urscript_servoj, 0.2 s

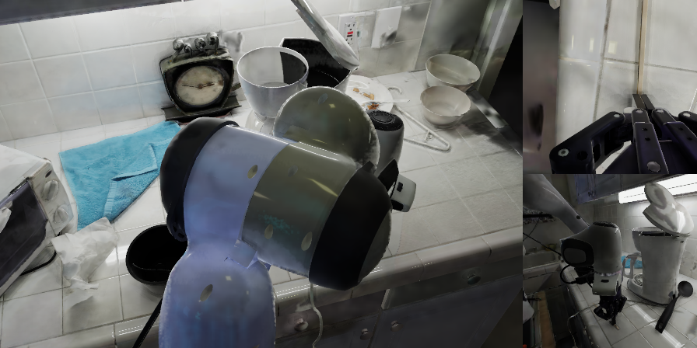R joints -53 8 4 -135 -2 144 38, 340 -379 13, -1 0 -100, 99 11 -1, 4. Camera -209 3 908, 65 -21 -73, -31 -95 0
servoj([-0.9202, 0.1479, 0.0771, -2.3546, -0.0314, 2.5064, 0.6657])
rq_move(243)

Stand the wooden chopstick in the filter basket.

servoj([-0.9210, 0.1444, 0.0772, -2.3524, -0.0280, 2.5065, 0.6636])
rq_move(254)
